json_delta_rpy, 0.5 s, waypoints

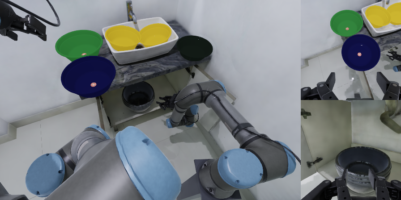R 643 -125 487, 51 81 -29, 84 -54 0, 48. L 374 369 1237, 49 1 -87, 0 -100 -1, 88. Camera -108 4 1555, 58 -4 -82, -4 -100 3

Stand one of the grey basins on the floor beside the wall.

{"right": {"position": {"x": 21.3, "y": 206.1, "z": -63.1}, "rotation": {"roll": -13.4, "pitch": 0.2, "yaw": 12.7}}}
